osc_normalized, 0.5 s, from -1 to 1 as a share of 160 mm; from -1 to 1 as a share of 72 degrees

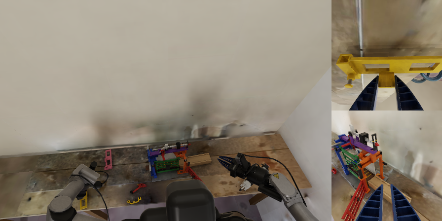R 329 -280 270, 67 67 -32, 70 -71 0, 12. L 291 600 43, -9 49 -87, -97 -24 -3, 26. Camera -65 41 1203, 65 -4 -76, -9 -100 -3

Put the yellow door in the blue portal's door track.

[0.000, 0.000, 0.000, 0.000, 0.000, 0.000, 0.77, 0.386, -0.486, 0.284, -0.010, -0.207, -0.154, 1.00]
